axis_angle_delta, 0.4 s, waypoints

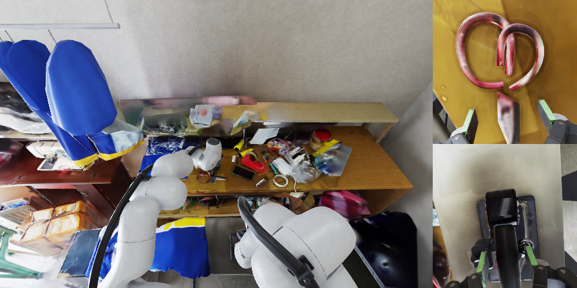R 297 -182 10, 8 -16 -98, -100 0 -8, 55. L 685 52 11, 0 0 -100, 99 -14 0, 87. Camera -50 11 1087, 70 2 -72, 2 -100 -1

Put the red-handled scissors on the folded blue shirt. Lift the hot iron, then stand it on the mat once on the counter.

right position: 0.0 -0.1 0.0; rotation: -0.47 0.49 -0.73 0.1; gripper: 5.1
left position: 0.1 0.0 0.0; rotation: 0.69 -0.71 0.17 0.2; gripper: 8.4
